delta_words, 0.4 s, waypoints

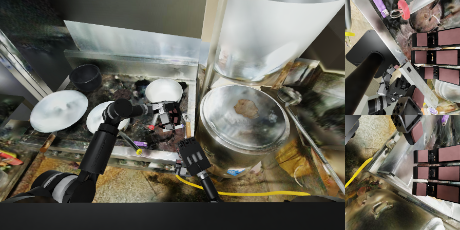R 28 859 351, -93 27 25, 29 14 95, 25, tips -22 93 159, -32 115 145, -35 137 122, -37 156 97. L -2 699 432, 92 8 -39, -13 -87 -48, 16, tips -20 -99 156, -24 -127 145, -40 -133 111, -39 -150 84. Base. Camera 871, -1 81 59, 100 1 0

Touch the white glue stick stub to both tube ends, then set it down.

R down 6 tipaway 0 close 1t500500500i505499499m505499499r503500499 L right 0 tipaway 0 close 1t501500500i500500500m500500500 B500500500
